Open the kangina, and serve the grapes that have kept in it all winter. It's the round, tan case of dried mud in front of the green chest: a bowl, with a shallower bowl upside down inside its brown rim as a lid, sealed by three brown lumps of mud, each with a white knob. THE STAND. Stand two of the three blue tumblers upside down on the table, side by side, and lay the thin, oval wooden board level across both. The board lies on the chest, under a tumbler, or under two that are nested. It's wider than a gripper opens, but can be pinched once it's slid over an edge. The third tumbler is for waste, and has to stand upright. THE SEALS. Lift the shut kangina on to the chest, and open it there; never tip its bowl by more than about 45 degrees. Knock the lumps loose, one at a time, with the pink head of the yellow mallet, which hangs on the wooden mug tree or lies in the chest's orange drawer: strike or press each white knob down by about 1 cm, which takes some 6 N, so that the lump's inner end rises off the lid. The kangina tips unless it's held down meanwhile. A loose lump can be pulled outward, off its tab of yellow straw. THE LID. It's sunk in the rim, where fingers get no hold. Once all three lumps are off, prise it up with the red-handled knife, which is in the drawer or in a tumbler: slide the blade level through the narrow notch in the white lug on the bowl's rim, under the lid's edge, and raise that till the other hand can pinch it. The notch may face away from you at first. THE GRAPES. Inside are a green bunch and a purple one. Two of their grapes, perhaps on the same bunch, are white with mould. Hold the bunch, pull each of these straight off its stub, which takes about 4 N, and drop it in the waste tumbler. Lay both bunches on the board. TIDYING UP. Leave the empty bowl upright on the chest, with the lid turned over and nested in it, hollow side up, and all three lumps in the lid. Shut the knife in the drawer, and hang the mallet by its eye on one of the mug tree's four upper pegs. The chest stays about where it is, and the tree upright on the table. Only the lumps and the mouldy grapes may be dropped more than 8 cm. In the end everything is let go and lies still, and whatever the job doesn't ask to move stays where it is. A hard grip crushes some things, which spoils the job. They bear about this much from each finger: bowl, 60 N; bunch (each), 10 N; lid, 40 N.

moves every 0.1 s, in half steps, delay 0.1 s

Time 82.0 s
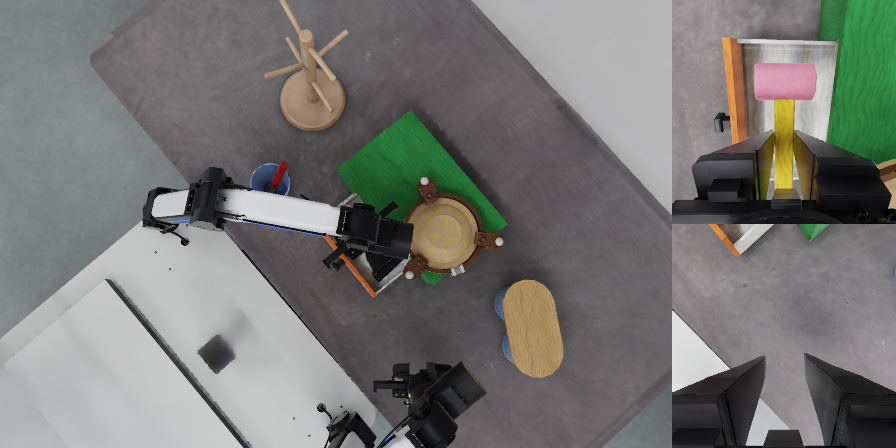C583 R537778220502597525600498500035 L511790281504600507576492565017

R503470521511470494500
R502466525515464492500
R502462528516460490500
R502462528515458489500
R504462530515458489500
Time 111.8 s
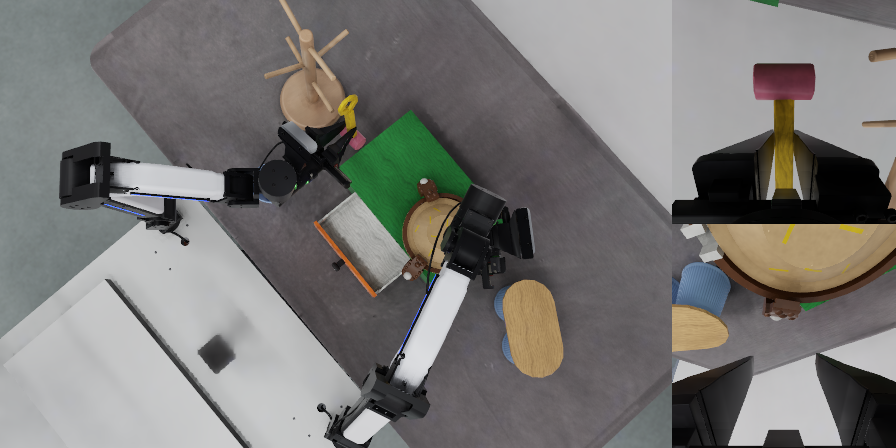C583 R574773277554584508493495600054 L506761330572513569430519569017

R507516501499520504500 L498454517497490482490
R509508502502518501500 L502452513497494482490
R509508505503516503500 L502454510500496482490
R507508504503514503500 L503454508500496482490
R507502504504510501500 L503454505500498482490
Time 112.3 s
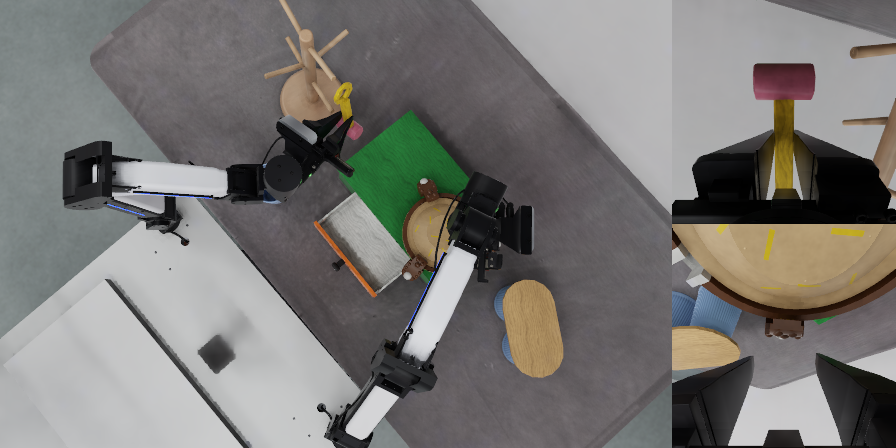C583 R575780277550586495508501600054 L505761334565515575424520562017

R507502504504510501500 L506454502502500483490
R509504505504510501500 L506454500502502483490
R507506504502512501500 L507452498503502481490
R507500504503510500500 L507452498503502481490
R506496502506506500500 L507452498503502481490
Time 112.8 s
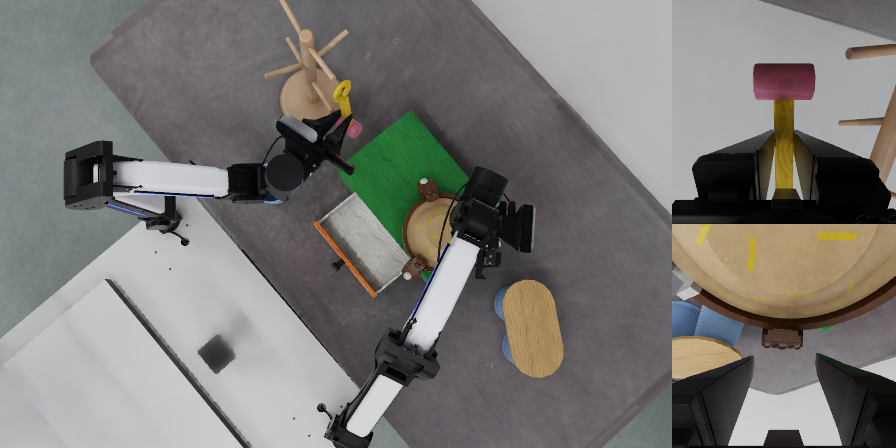C583 R576782277548587490514503599054 L505761334564515576423521561017

R505492504507502498500 L504462498502502486490
R505490507507502498500 L504476498502502491490
R508488507508502499500 L504488498
R506490505507502498500 L501494498
R502496504
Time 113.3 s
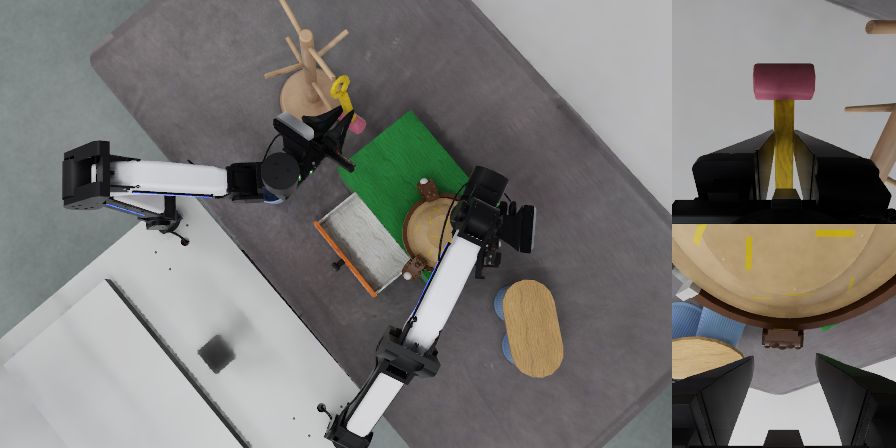C583 R576782277549587490515503599054 L505755335565509576425526561017

R502496504
R500496503
hold
hold
hold
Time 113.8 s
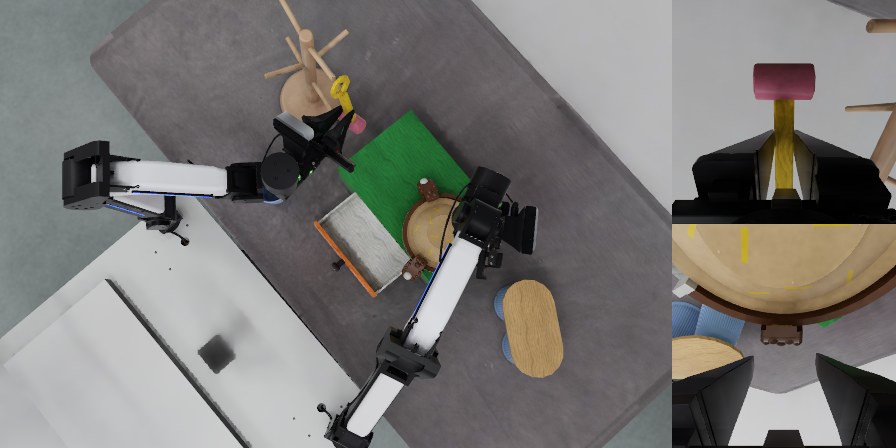C583 R577781277549587491516501599054 L505755335565509576425526561017

R501516498502502501500 L495506509
R501534496 L490512518497502500490
R500540500 L484518528
R502536504 L481522528
R502518504 L481522528
R502506501 L481518528
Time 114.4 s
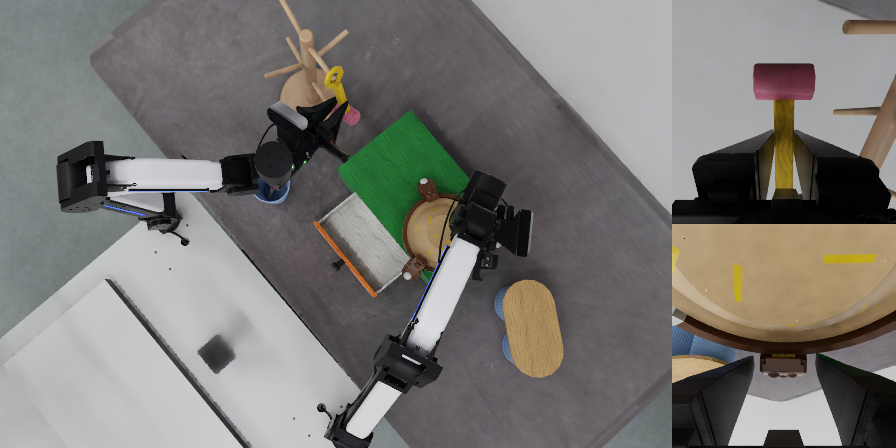C583 R577789277548587491517501599054 L502758341565510575425526561017

L482514527502500501490
L483514523
L487512515505502507490
L491512511506502508490
L493510508508500509490
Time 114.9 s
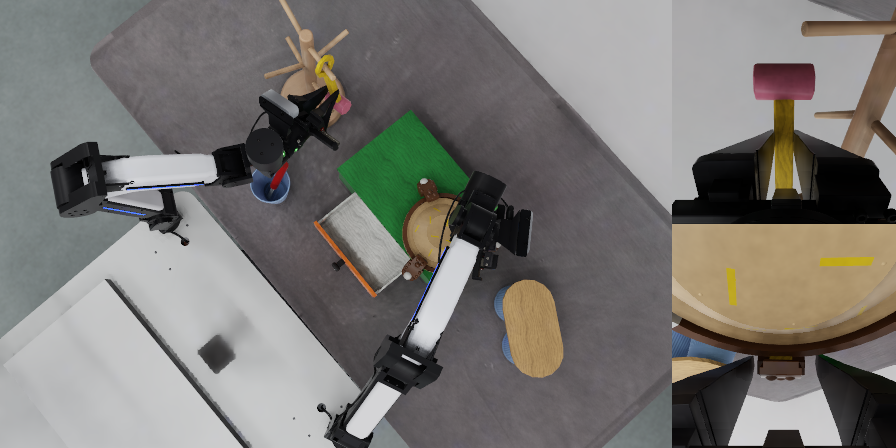C583 R577788277548587491517500599054 L498760346565509575425524562017

L492510506508500509490
L491512508508500509490
L491512508508500509490
L492510509509500508490
L493508508508500507490
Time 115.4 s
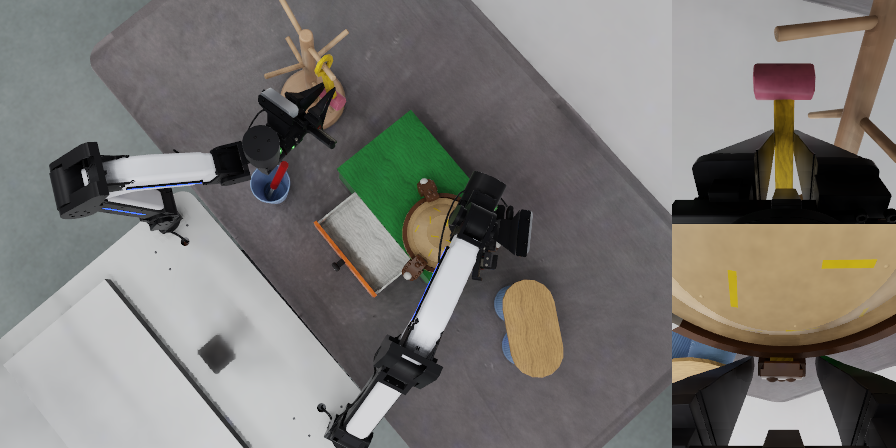C583 R577789277548587491517501599054 L497761348565509576424515563017

L492510506506500508490
L492512506508500509490
L491512508508500509490
L492510509508500509490
L495508506505502507490
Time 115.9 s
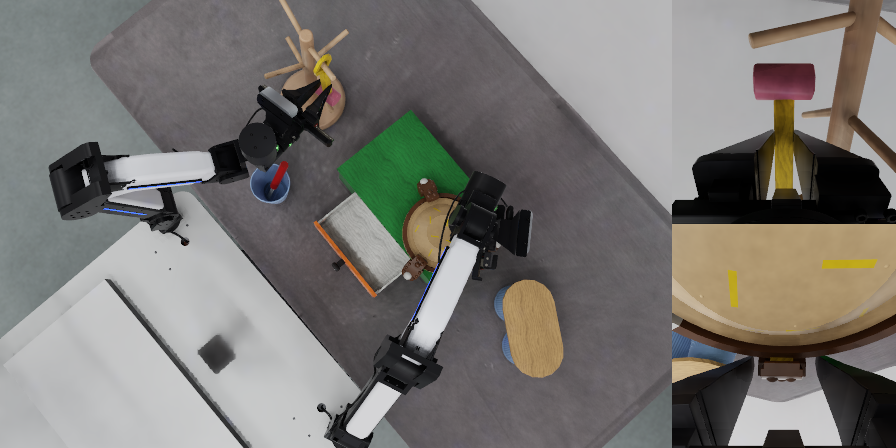C583 R577789277548587491517501599054 L495762350564508576423507564017

L497506500
L498506499
L498506499
L498506499
L498504499
hold
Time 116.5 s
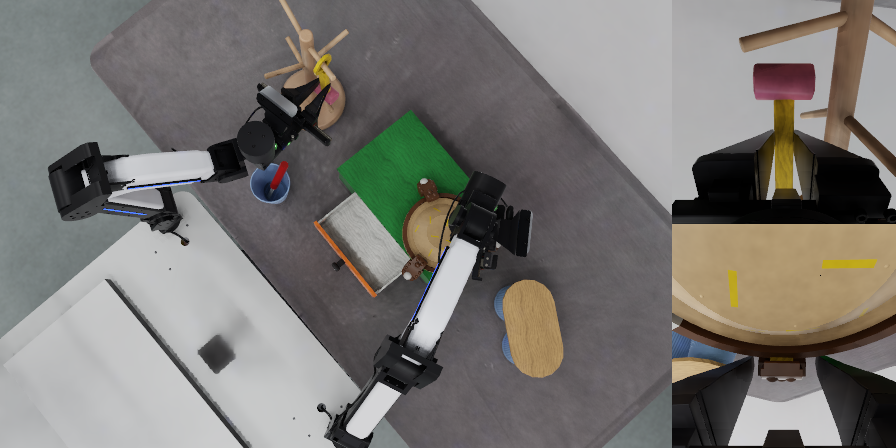C583 R577789277548587491517501599054 L495763350565508576424504564017

hold
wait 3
R500500500500502500473 L500502500500498500519
R500500500500502500473 L500502500500500500519
R500500500500502500485 L500502503500500500514
R500502500500502500494
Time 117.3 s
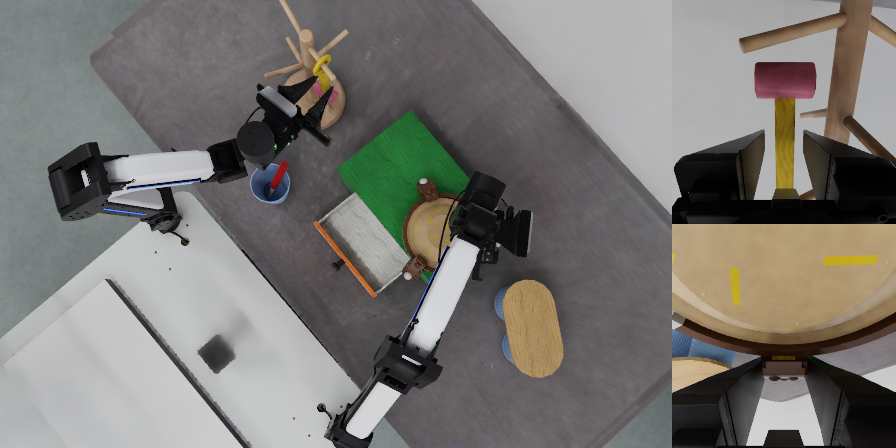C583 R577788277548587491517501599034 L494763350565508576424504564033

R500502500500500500494
R500502500500500500494
R500502500500500500504
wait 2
R511508499 L483498480
R521516497 L466498460
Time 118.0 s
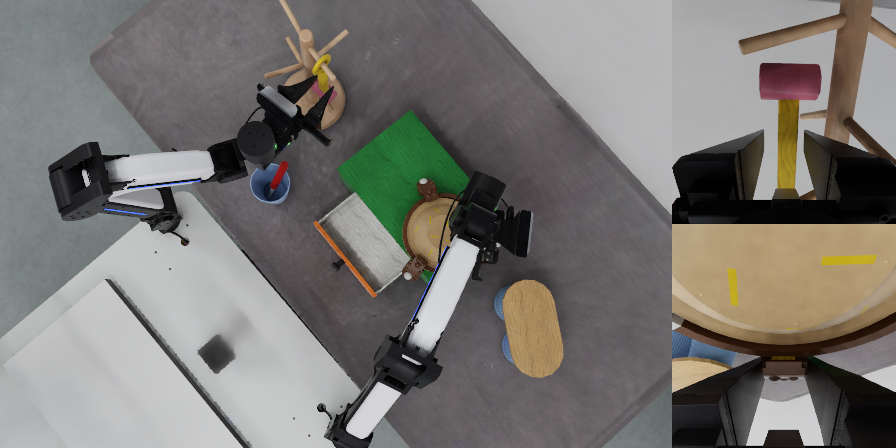C583 R577789277549587491517500598034 L493763349565508576424504565034

R531518495 L457494455496498499500
R531518495 L455496461494498500500
R522506496 L456498475487498500500
R516494500 L458500488482498500500
R507474501 L447498488471498496500
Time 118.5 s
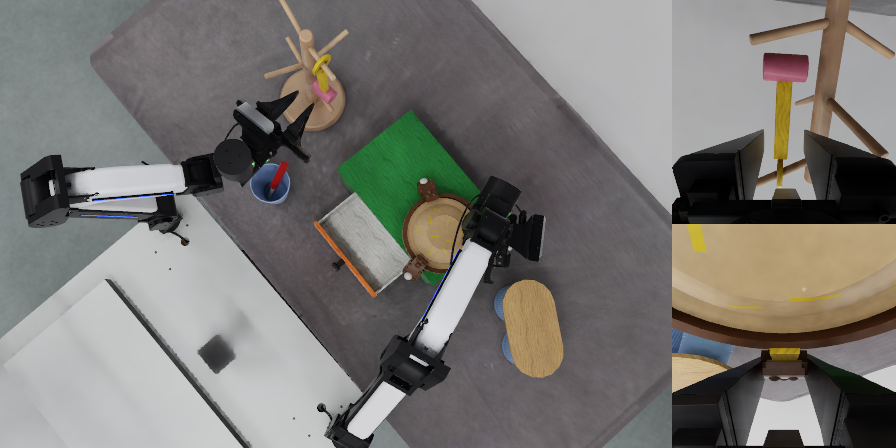C583 R583791276549587491518500598034 L484761341565510575424508565034

R501460498 L435492486463498494500
R497474497 L431488488458498493500
R495492496 L431494491456500493500
R497502497 L437496493454500495500
L441494494454502495500
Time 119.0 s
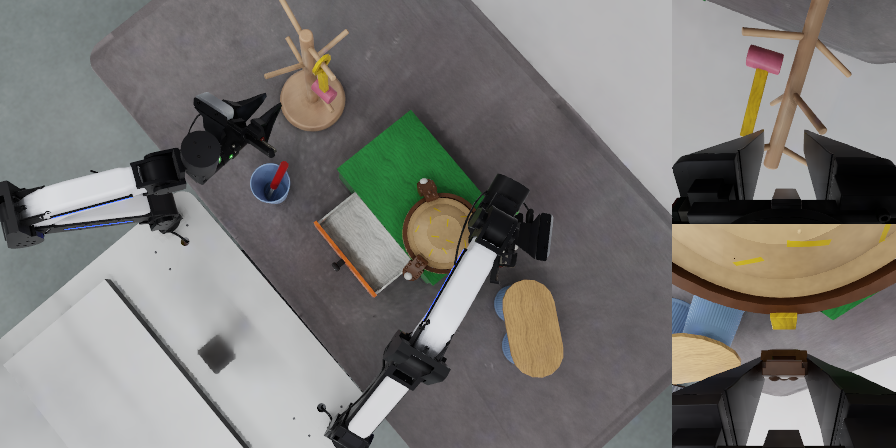C583 R584786276548587491518500598034 L469757339565527571424531557034

L449492498456502493500
L455490501454502492500
L464488506455502491500
L469488508455504491500
L480488511460504492500
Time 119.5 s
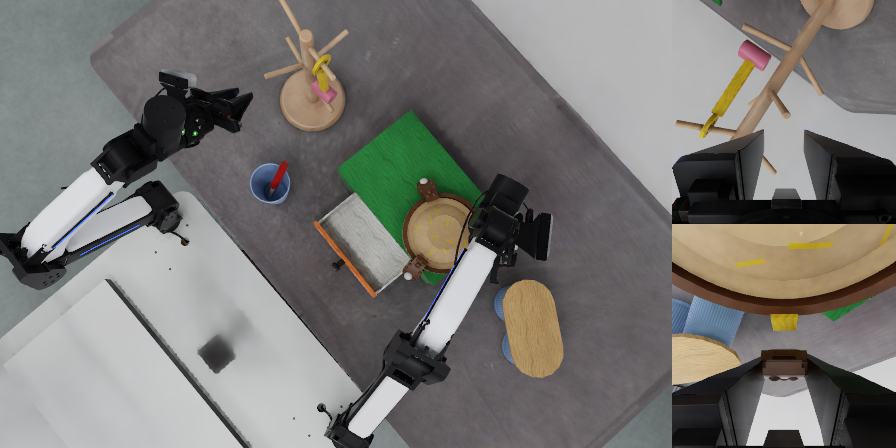C583 R584786275548587491518501598034 L458754342566546559426554540034

L487488510465504491500
L492490506474504493500
L493490505478504495500
L495488506483502496500
L495490506485502495500
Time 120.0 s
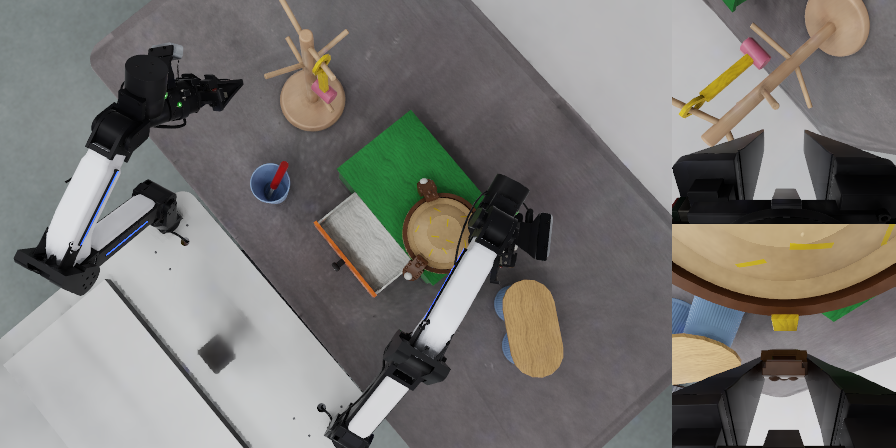C583 R584786275548587491518501598034 L454752347569556546430567524034

L496490505489502498500
L496490505489502498500
L495490506489502498500
L496492502491502498500
L500494497
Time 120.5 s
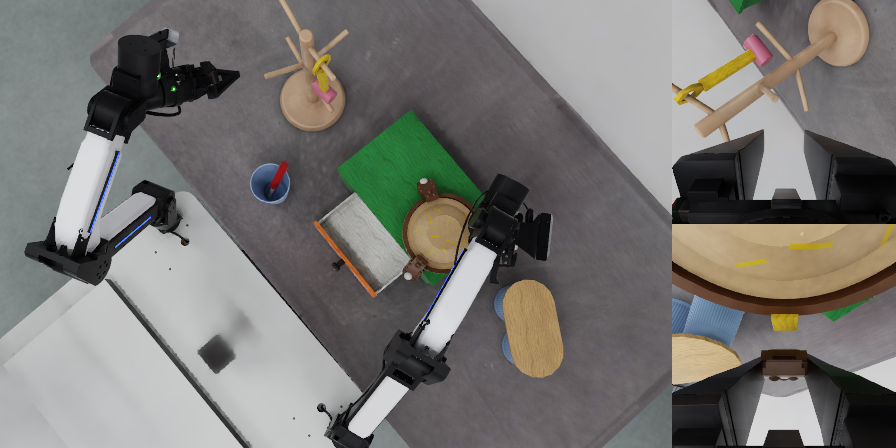C583 R584786275548587491517501598034 L453751349570559539431571516034

L501494496
L500494497
L500494497
L500494497
L500494497
L500496497
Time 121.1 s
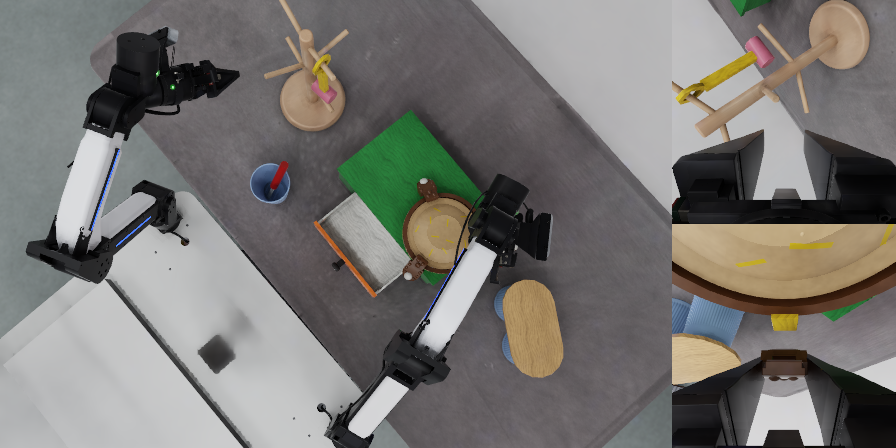C583 R584786275548587491517501598034 L453750349571559539431571516034

hold
hold
hold
R486478498501496496500
R471456494501492493500
R454430495503484487500
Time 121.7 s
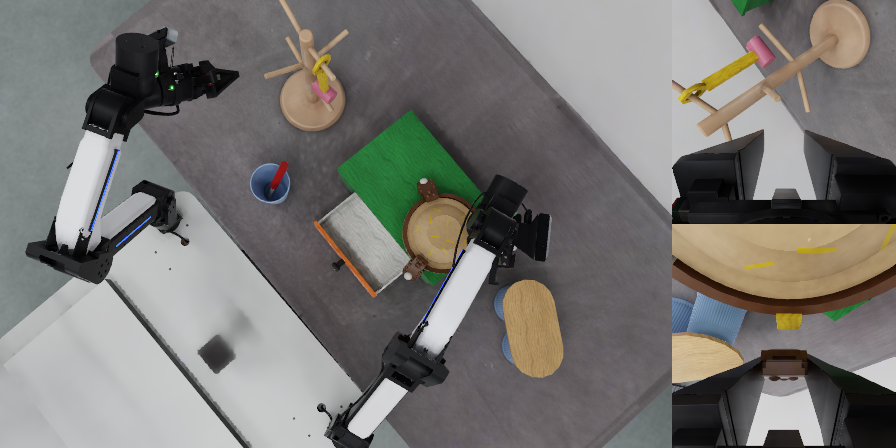C583 R582783275549587492516500599034 L453750348571559539431571517034

R446420493503480481500
R440428499504476480500
R441440504503476479500
R443458514503474479500
R442468518504474477500
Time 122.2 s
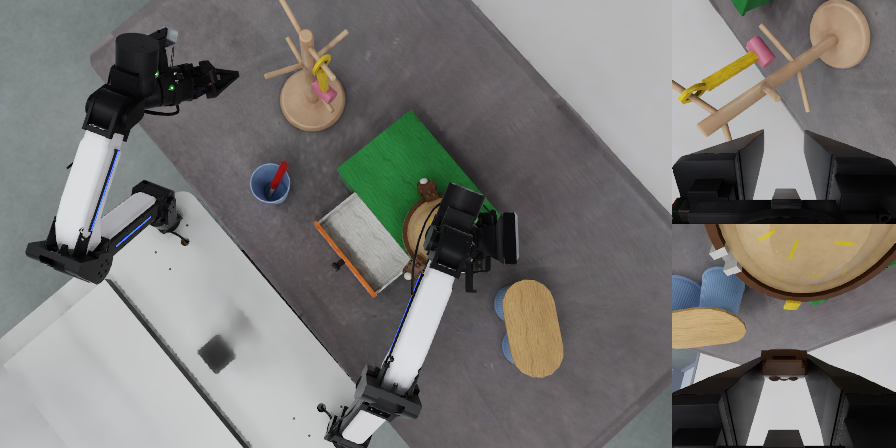C583 R565766275560579507495495600034 L453750348571559539431571517034

R441480526507472474500
R440486533507472474500
R467492527506482481500
R467498527507482482500
R454500529507478477500
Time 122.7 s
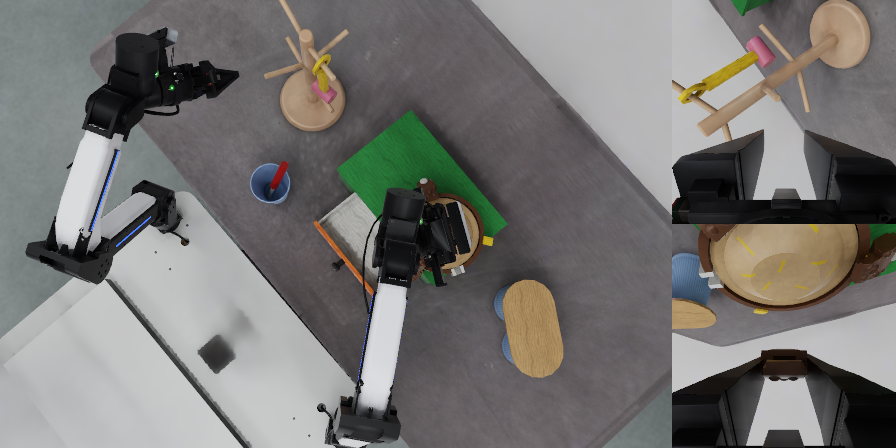C583 R553764280569569523474494596034 L453750348571559539431571517034

R460496529507482482500
R464500530507482482500
R461506530507480480500
R449518541507476480500
R456526544507478480500
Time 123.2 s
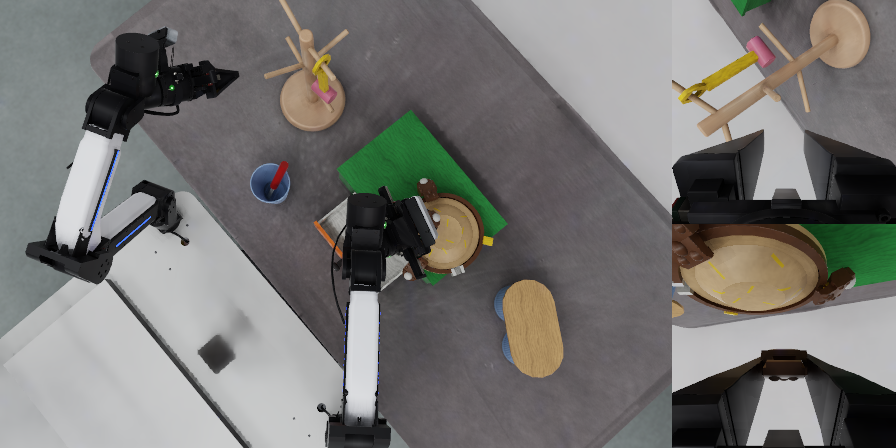C583 R540766288571559539455495589034 L453750348571559539431571517034

R468538544507482482500
R474544546509482484500
R480540538506486487500
R484542539508488488500
R486548538508490488500
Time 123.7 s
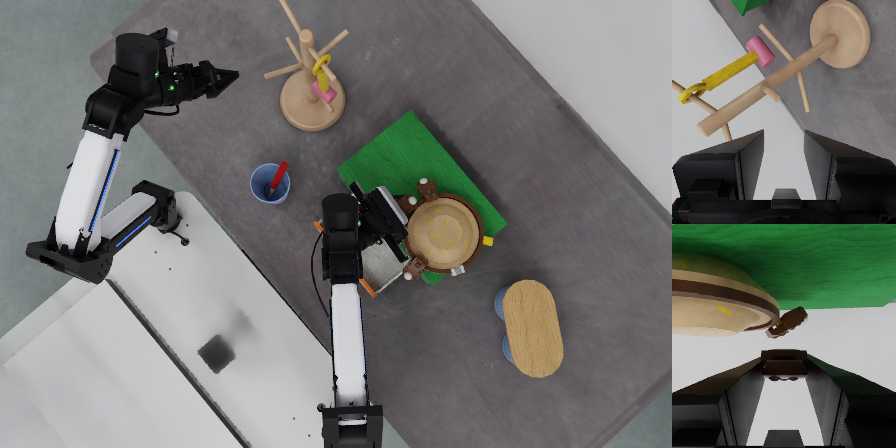C583 R534776296570551550443499582034 L453750348571559539431571517034

R487552536506490490500
R492526525505494494500
R496518520507496495500
R494524519504496495500
R493532518502496494500
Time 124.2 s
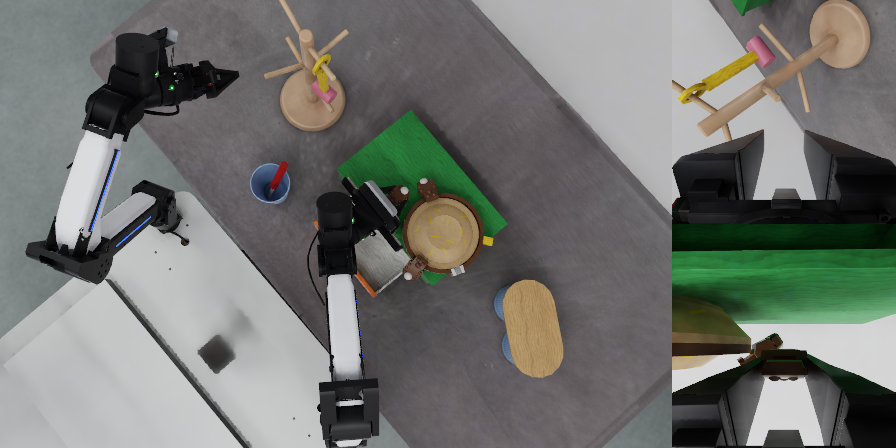C583 R531785302569545556437500578034 L453750348571559539431571517034

R494526516
R498512511
R500510506
R500512503
R502516501
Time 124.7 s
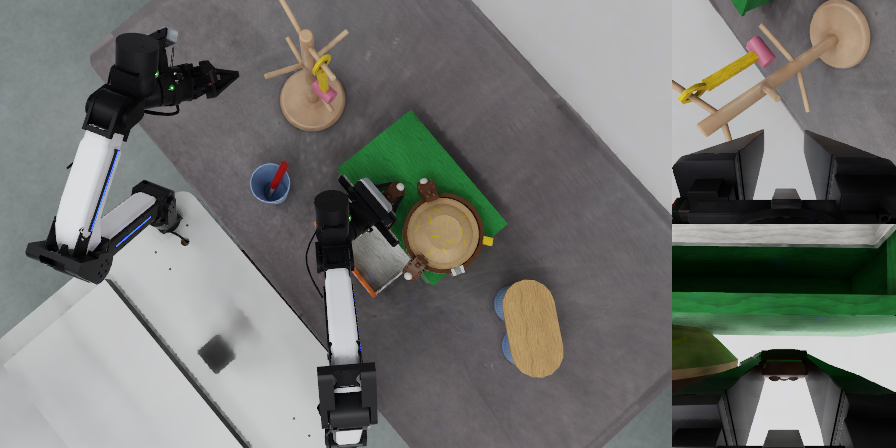C583 R530790304569544557436501577034 L453750348571559539431571517034

R500516503501500498500
R500516503
R500516503
R502510501
R502504501
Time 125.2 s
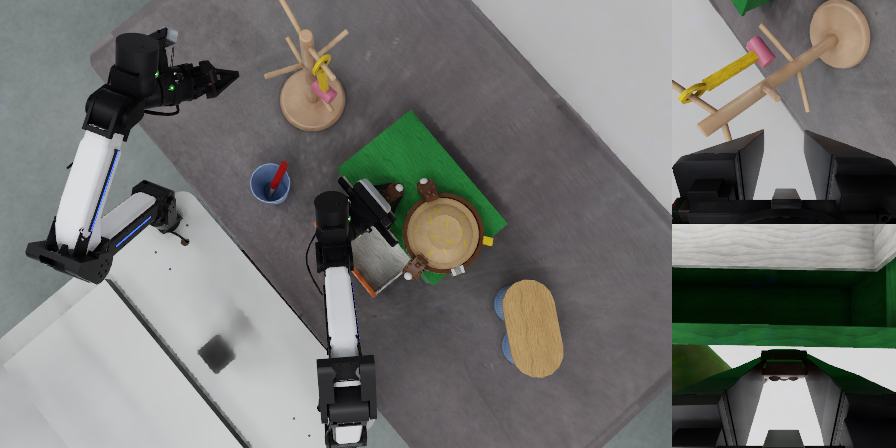C583 R530794304569544557436502576034 L453750348571559539431571517034

hold
hold
R502502501503500500521
R500502500501500498521
R500502500501500498513
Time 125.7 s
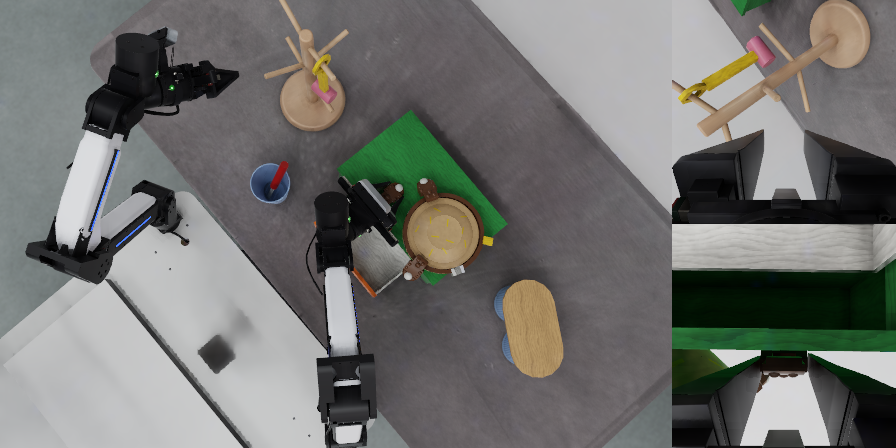C583 R530794304569543558435501576046 L453750348571559539431571517034

hold
hold
hold
hold
R500472500
R500444500
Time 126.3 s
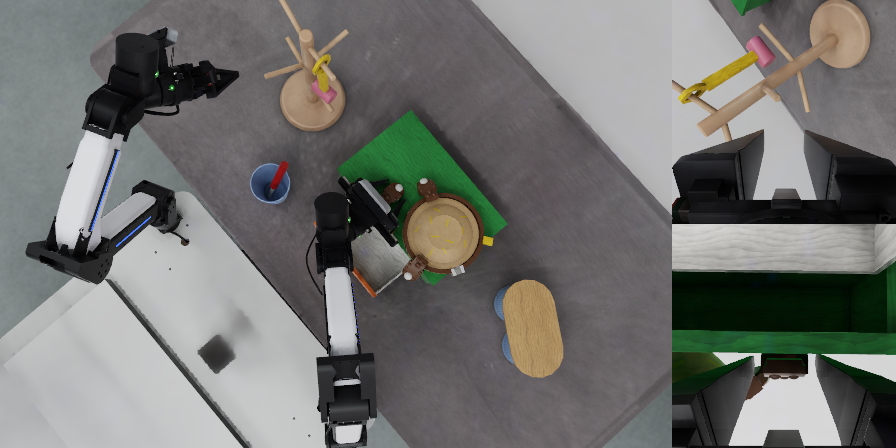C583 R530794304569543558436501576054 L453750348571559539431571517034

R504424501496490502500
R508424499489482504500
R510426501482472506500
R510426501479466506500
R509438502479464506500
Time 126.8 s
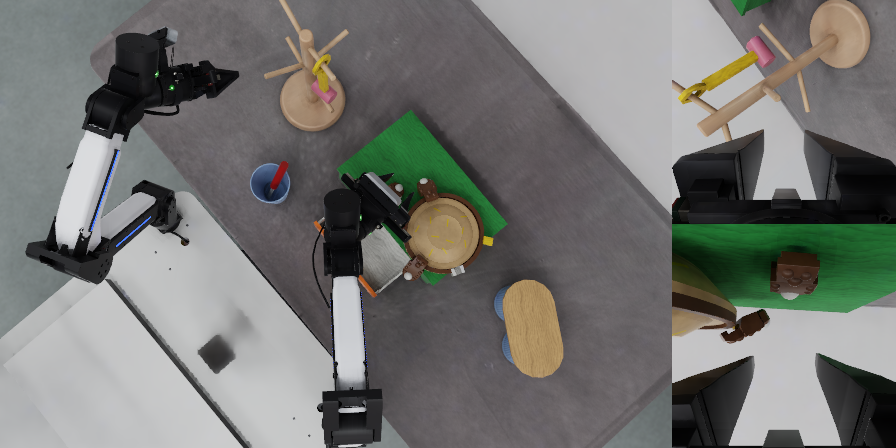C583 R532776305562548563427504568054 L453750348571559539431571517034

R507452501479464506500
R506474500479462506500
R507484501479462506500
R507490501479460506500
R506494502478458507500
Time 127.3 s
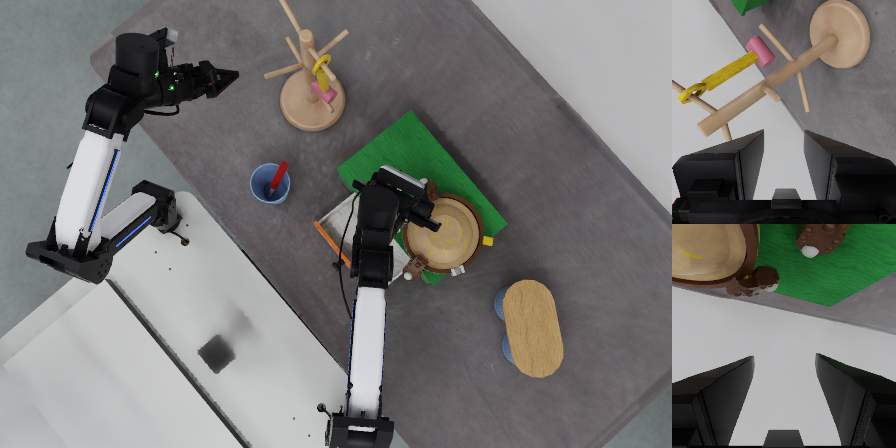C583 R536767305540561569410510543054 L453750348571559539431571517034

R506496502478456507500
R507496501478456507500
R507496498478456507500
R505496497478456507500
R503506497478456510500
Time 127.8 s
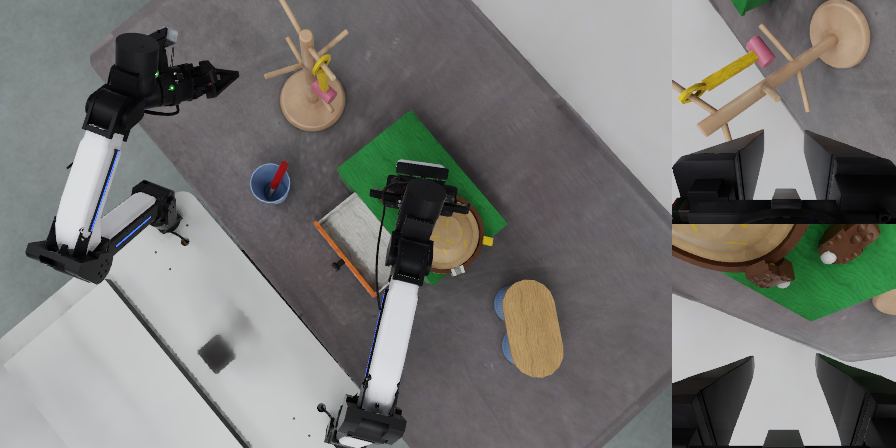C583 R540765306518573566402511515054 L453750348571559539431571517034

R503514497478456510500
R502534494477456509500
R502544494478458510500
R497530495485472508500
R494524495491478508500
